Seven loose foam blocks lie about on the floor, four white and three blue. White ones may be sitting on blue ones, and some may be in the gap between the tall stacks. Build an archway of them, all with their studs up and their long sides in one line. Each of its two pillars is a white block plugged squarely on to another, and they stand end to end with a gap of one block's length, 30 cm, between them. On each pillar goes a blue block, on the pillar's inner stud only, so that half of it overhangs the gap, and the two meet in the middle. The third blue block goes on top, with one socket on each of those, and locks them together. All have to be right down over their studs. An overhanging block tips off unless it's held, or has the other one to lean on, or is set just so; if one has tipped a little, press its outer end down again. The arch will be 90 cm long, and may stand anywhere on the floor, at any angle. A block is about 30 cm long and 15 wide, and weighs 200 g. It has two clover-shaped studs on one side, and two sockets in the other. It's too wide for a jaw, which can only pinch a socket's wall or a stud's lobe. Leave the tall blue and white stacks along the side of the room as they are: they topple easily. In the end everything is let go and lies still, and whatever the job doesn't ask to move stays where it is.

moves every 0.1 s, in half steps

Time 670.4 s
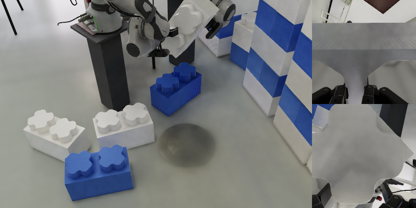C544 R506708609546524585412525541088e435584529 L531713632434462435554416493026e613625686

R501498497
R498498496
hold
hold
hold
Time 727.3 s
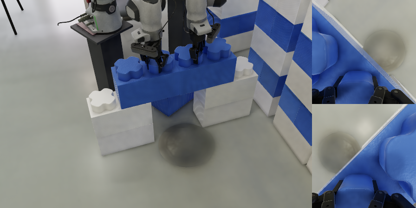C544 R485725543499600500411499545054e465556564 L537725560506600497453501412055e536574640

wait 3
R500496500
R499494498 L500500500
R499494498500500500533 L500500500500500500533
R499494498500500500533 L500500500500500500533
R499494498500500500533 L500500500500500500533
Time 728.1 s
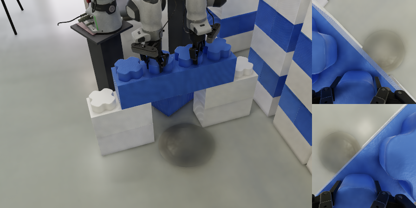C544 R486725544499600500411499545067e465556564 L537725560506600497453500412067e536574640

R497496499500502500526 L502500504502500499525
R494496496500502500516 L503502505502502499516
R494496496500502500506 L504502504502502499507
R494496496 L504502504
R496496500 L504502504
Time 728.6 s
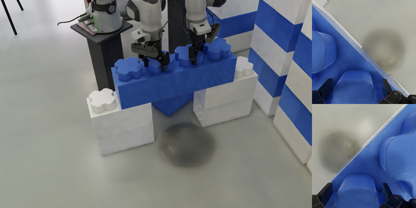C544 R486725543499600500411499545088e465556563 L536725559506600496453500411088e536574640

R498496501 L504502504
R497496504 L503502505
R497498504 L503502505
R497498504 L502500504
R497498504
R499484503
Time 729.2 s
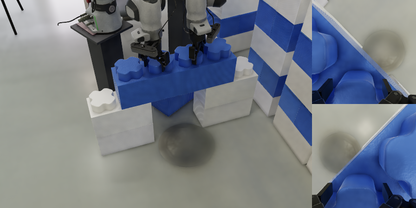C544 R485725543499600499411500545088e464554564 L537725560506600497453500412088e536574640

R499468503
R499438503
R499414503
R496384493
R492362484498500501500
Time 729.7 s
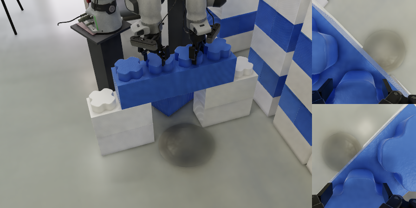C544 R486714542499600500411499546088e456547572 L537725560506600497453500412088e536574640

R480352447494504501500 L498484501
R473348415491508500500 L498468501
R479366374493516499500 L496438502
R486388344495522498500 L495412503
R509424318500524500500 L488390515500498500500
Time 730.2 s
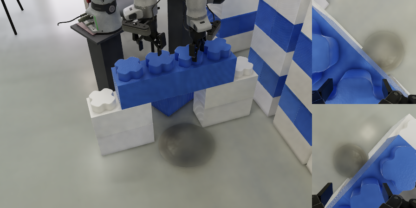C544 R483689524501600496415504553088e439536586 L537719559507600497452501412088e535570642

R524456300504524503500 L483378529499498498500
R538486297506524504500 L469386567498494492500
R548512298507522505500 L459400601496492488500
R546530322508518507500 L450428644494488483500
R544538343506514508500 L442448673489488483500
